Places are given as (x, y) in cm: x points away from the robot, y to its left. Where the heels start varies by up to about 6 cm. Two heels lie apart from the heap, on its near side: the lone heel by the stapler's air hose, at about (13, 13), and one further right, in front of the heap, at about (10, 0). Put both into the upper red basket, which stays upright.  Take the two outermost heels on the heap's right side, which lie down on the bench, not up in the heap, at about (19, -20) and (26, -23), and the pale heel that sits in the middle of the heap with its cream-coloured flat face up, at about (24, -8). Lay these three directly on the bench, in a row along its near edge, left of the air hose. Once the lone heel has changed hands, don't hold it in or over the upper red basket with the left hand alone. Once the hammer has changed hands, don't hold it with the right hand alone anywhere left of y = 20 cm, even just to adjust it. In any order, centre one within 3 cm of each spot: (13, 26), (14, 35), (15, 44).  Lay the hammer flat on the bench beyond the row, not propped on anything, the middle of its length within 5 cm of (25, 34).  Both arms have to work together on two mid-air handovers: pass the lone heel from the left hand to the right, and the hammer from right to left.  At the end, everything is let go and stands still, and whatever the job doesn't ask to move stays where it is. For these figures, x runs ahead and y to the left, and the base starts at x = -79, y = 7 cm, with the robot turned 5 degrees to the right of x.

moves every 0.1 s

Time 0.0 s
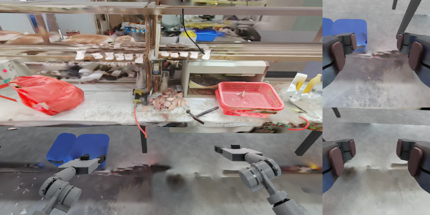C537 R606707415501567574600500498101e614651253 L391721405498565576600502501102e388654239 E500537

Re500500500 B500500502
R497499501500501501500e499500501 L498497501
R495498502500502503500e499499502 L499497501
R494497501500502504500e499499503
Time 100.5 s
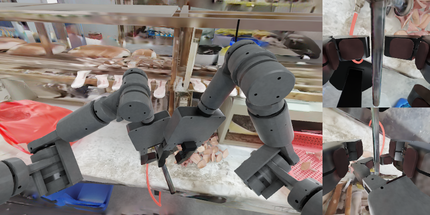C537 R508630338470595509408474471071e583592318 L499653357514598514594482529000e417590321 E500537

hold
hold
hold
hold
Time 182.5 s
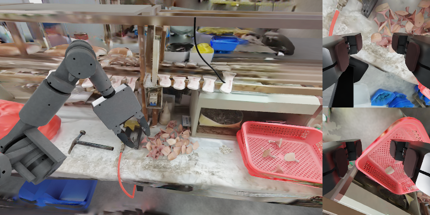C537 R696620345501593537416521450073e690588264 L476640377528595511581470551080e399590326 E500537

B493482494
B493482495
B493481495
B493481495
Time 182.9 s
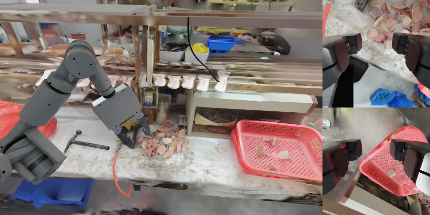C538 R690623336502593537416521450073e684591256 L471643370528595511581470551079e394593318 E500537

B493481495
B493481495
B493482495
B493482495
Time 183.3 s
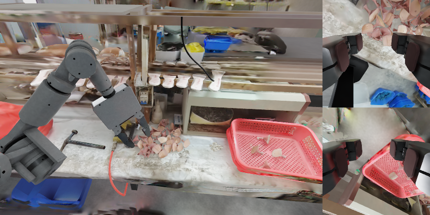C537 R695620338502593537416521451073e687588258 L475639374528595511581470550079e397590323 E500537

B493482495
B493482495
B493481495
B493481495
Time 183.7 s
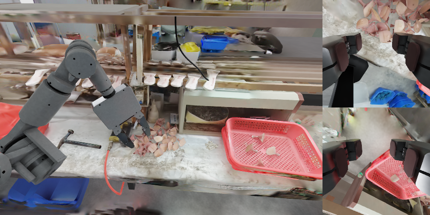C536 R696623341502593537415521452073e688592261 L477643379528595511582470549080e399594329 E500537

B493481495
B493481495
B494482495
B494482495
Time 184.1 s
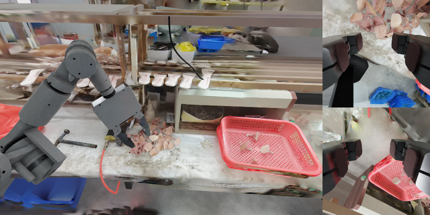C537 R695618342502593537416521450073e688587261 L475638377528595511581470550079e398589326 E500537

B494482495
B493482494
B493481495
B493481495
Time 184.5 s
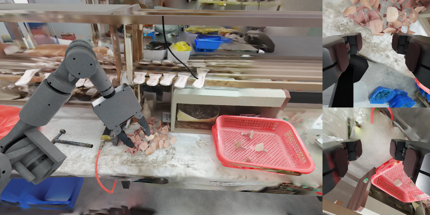C536 R697619341502593537416521450073e690587260 L477639376528595511581470550080e400589325 E500537

B493481495
B493481495
B493482495
B493482495
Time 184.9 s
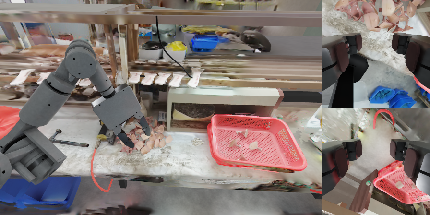C536 R694622339502593537416521451073e686590259 L474642375528595511581470550079e396592324 E500537

B493482495
B493481494
B493481495
B493481495
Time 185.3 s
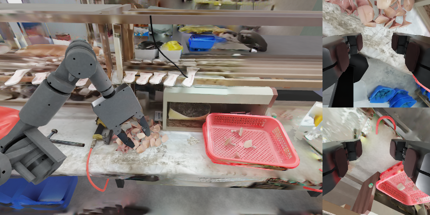C537 R695621342502593537416521450073e689589262 L476641376528595511581470551079e398591325 E500537

B493481495
B493482495
B493482495
B493482495
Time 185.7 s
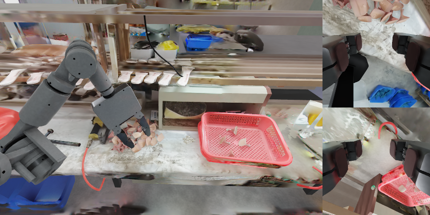C537 R697621342502593537415521451073e689589261 L478641378528595511581470550080e400591328 E500537

B493482495
B493481495
B493481495
B493481494
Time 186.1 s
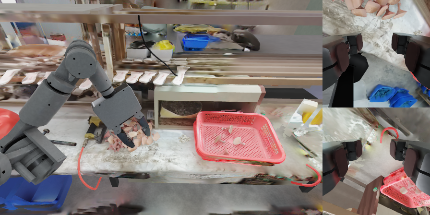C537 R695622342501593537416521450073e689590261 L476642375528595511581470551079e398592323 E500537

B494481495
B494481495
B494482495
B493482495
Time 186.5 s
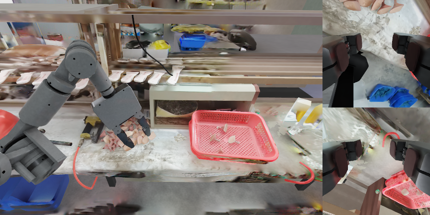C537 R695621339502593537416521451073e688589258 L476641374528595511581470550080e398591323 E500537

B493482495
B493482495
B493481495
B493481495
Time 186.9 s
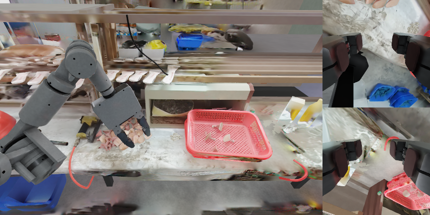C537 R695622337502593537416521451073e688590257 L476642373528595511581470550078e398592322 E500537

B493481495
B493481495
B493481495
B493482495
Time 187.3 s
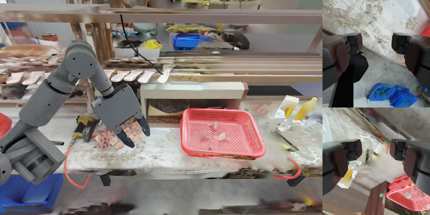C536 R696619341502593537416521451073e688587261 L477639377528595511581470550080e399589326 E500537

B493482495
B493482494
B493481494
B493481495
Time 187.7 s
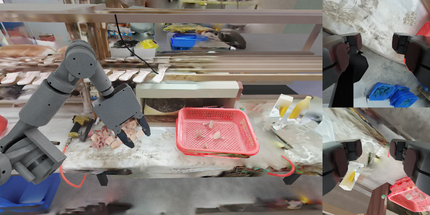C537 R691617336502593537415521451073e683585256 L472636373528595511581470550079e393587323 E500537

B495486496
B497491497
B498495498
hold
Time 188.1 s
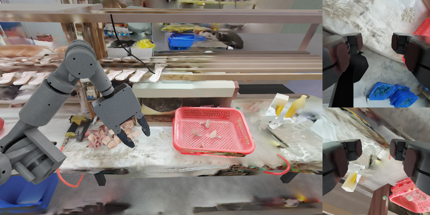C536 R694620342502593537416521450073e687588261 L475639376528595511581470551079e397590325 E500537

hold
hold
hold
hold
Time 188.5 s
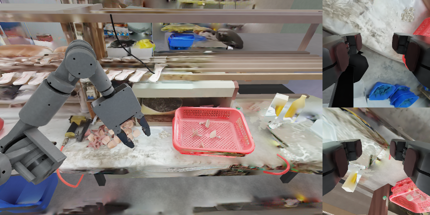C536 R694620342502593537416521450073e687588261 L475639376528595511581470551080e397590325 E500537

hold
hold
hold
hold
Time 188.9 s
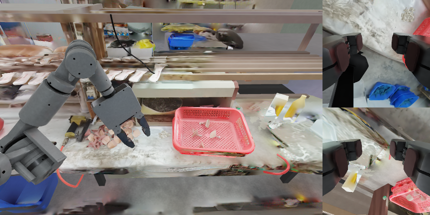C536 R694620342502593537416521450073e687588261 L475639376528595511581470551078e397590325 E500537

hold
hold
hold
hold
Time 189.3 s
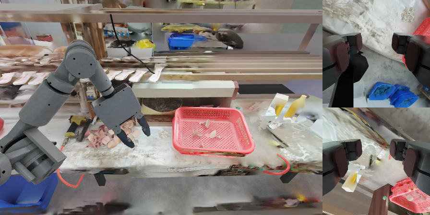C536 R694620342502593537416521450073e687588261 L475639376528595511581470551080e397590325 E500537

hold
hold
hold
hold
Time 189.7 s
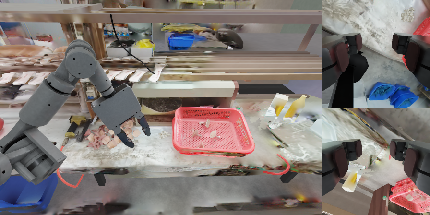C536 R694620342502593537416521450073e687588261 L475639376528595511581470551079e397590325 E500537

hold
hold
hold
hold
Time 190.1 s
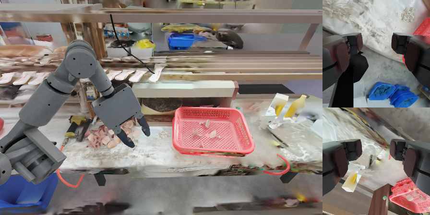C536 R694620342502593537416521450073e687588261 L475639376528595511581470551079e397590325 E500537

hold
hold
hold
hold
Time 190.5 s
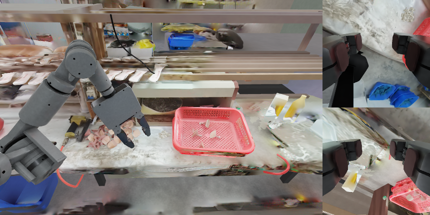C536 R694620342502593537416521450073e687588261 L475639376528595511581470551080e397590325 E500537

hold
hold
hold
hold
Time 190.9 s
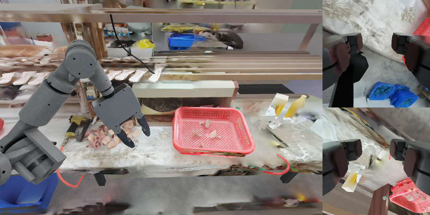C536 R694620342502593537416521450073e687588261 L475639376528595511581470551079e397590325 E500537

hold
hold
hold
hold
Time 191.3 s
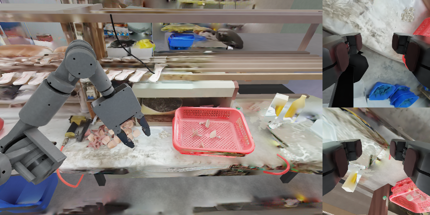C536 R694620342502593537416521450073e687588261 L475639376528595511581470551080e397590325 E500537

hold
hold
hold
hold
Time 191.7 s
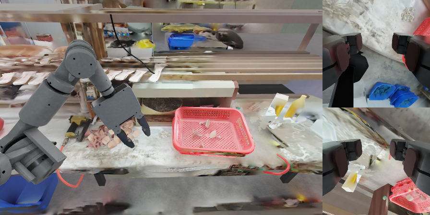C536 R694620342502593537416521450073e687588261 L475639376528595511581470551079e397590325 E500537

hold
hold
hold
hold
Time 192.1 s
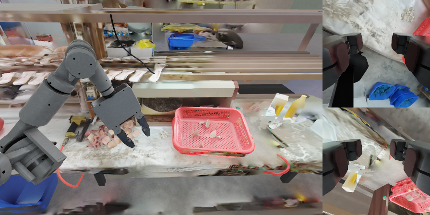C536 R694620342502593537416521450073e687588261 L475639376528595511581470551079e397590325 E500537

hold
hold
hold
hold
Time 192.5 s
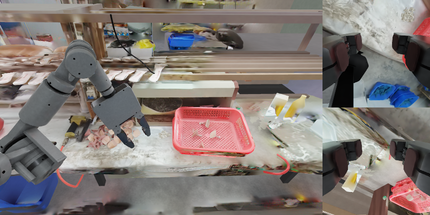C536 R694620342502593537416521450073e687588261 L475639376528595511581470551079e397590325 E500537

hold
hold
hold
hold
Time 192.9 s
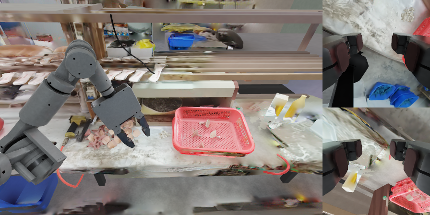C536 R694620342502593537416521450073e687588261 L475639376528595511581470551079e397590325 E500537

hold
hold
hold
hold
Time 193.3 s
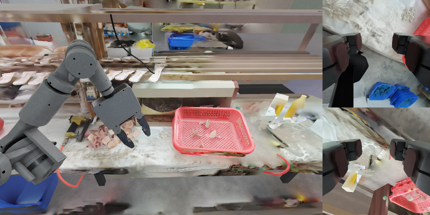C536 R694620342502593537416521450073e687588261 L475639376528595511581470551080e397590325 E500537

hold
hold
hold
hold
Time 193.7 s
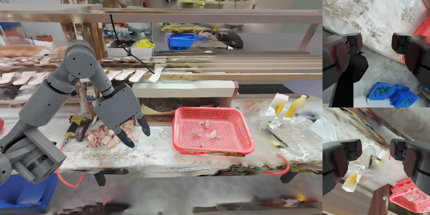C536 R694620342502593537416521450073e687588261 L475639376528595511581470551078e397590325 E500537

hold
hold
hold
hold
